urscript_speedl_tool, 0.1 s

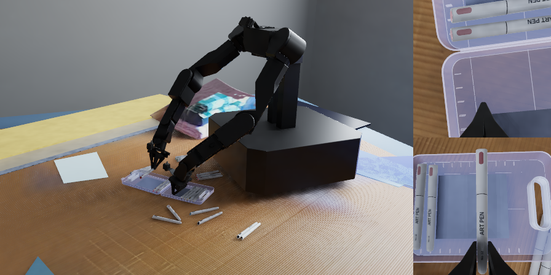R -260 811 1799, -27 84 -47, -90 -4 44, 11. L -150 866 1635, -39 90 18, 53 6 85, 0. Camera 881, 0 34 94, 100 0 0

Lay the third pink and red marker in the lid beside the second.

speedl(in_tool([0.002, -0.010, 0.015, 0.00, 0.00, 0.00]), a=5) # right
rq_move(255) # right
speedl(in_tool([0.000, 0.000, 0.000, 0.00, 0.00, 0.00]), a=5) # left
rq_move(255) # left
